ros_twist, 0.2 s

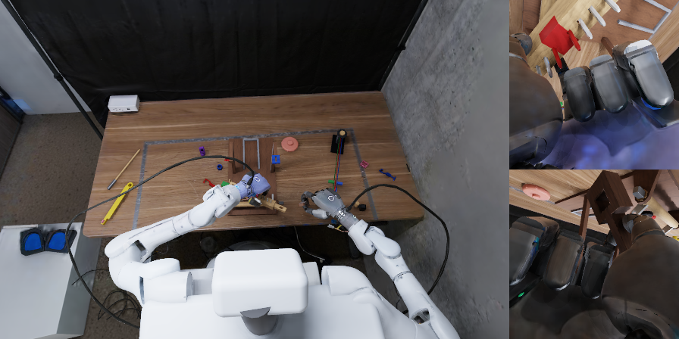R 369 -202 139, 34 45 -83, -89 -12 -43, 8, tips -55 -157 232, -54 -172 233, -27 -148 136, -6 -149 133, 15 -156 127. L 379 -34 171, 1 2 -100, 88 -47 0, 26, tips -53 155 228, -53 190 229, -23 156 128, -4 159 124, 14 165 116. Camera -113 17 1304, 48 -2 -87, -4 -100 0

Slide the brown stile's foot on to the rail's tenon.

right_twist: {linear: {x: -0.038, y: 0.014, z: 0.053}, angular: {x: 0.43, y: 0.34, z: -0.48}}
right_gripper: {position: 0.000}
right_thumb: {thumb_x: 0.000, thumb_y: 0.000, thumb_z: 0.000}
right_index: {index_x: 0.000, index_y: 0.000, index_z: 0.000}
right_middle: {middle_x: 0.000, middle_y: 0.000, middle_z: 0.000}
right_ring: {ring_x: 0.000, ring_y: 0.000, ring_z: 0.000}
right_little: {little_x: 0.000, little_y: 0.000, little_z: 0.000}
left_twist: {linear: {x: 0.000, y: 0.000, z: 0.000}, angular: {x: 0.00, y: 0.00, z: 0.00}}
left_gripper: {position: 0.000}
left_thumb: {thumb_x: 0.000, thumb_y: 0.000, thumb_z: 0.000}
left_index: {index_x: 0.000, index_y: 0.000, index_z: 0.000}
left_middle: {middle_x: 0.000, middle_y: 0.000, middle_z: 0.000}
left_ring: {ring_x: 0.000, ring_y: 0.000, ring_z: 0.000}
left_little: {little_x: 0.000, little_y: 0.000, little_z: 0.000}
